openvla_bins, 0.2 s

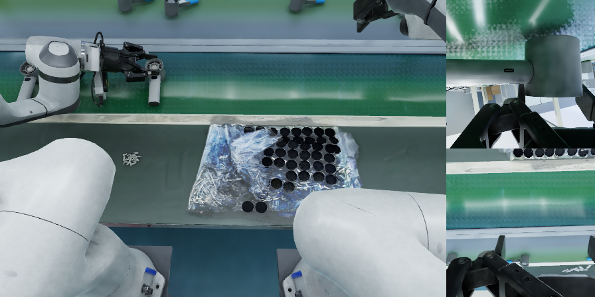R 278 -206 523, 0 11 99, -100 -5 0, 88. L -217 -268 974, 90 -1 44, -20 -90 39, 58. Camera 717, -1 -56 -83

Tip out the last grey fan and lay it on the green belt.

128 128 128 128 128 128 255 128 128 128 128 128 128 52
